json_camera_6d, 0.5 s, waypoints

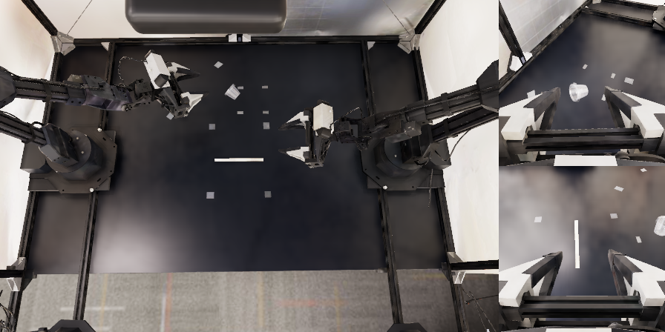R 90 -71 902, -90 9 43, 4 -96 29, 57. L -134 -225 929, 84 -29 47, 44 86 -26, 57. Camera 975, 0 -29 -96
{"right": {"position": [0.090, -0.071, 0.902], "rotation": [-0.435, -0.282, -0.855, 0.045, -0.955, 0.293], "gripper": 0.057}, "left": {"position": [-0.134, -0.225, 0.929], "rotation": [0.326, -0.425, -0.845, 0.442, 0.858, -0.261], "gripper": 0.057}}

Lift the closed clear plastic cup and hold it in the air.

{"right": {"position": [0.094, -0.056, 0.903], "rotation": [-0.451, -0.257, -0.855, -0.004, -0.957, 0.289], "gripper": 0.058}, "left": {"position": [-0.135, -0.224, 0.931], "rotation": [0.331, -0.428, -0.841, 0.441, 0.858, -0.263], "gripper": 0.058}}
